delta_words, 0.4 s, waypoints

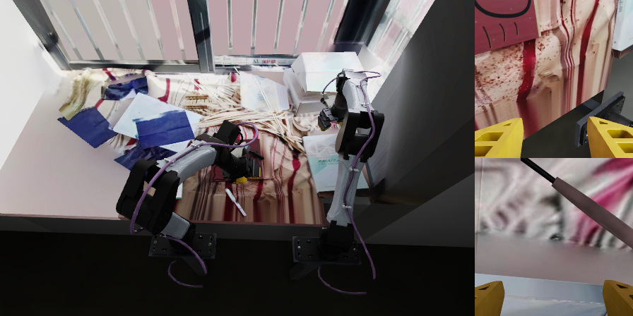R 382 864 665, 5 100 0, 96 -4 28, 67. L 42 806 404, 62 78 -6, 78 -63 -3, 43. Camera 907, 0 86 51, 100 0 0

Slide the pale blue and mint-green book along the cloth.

R left 14 up 18 near 11 tipnear 1 cw 11 tipleft 2 open 3 L left 1 up 5 away 3 tipaway 1 ccw 3 tipright 2 close 1
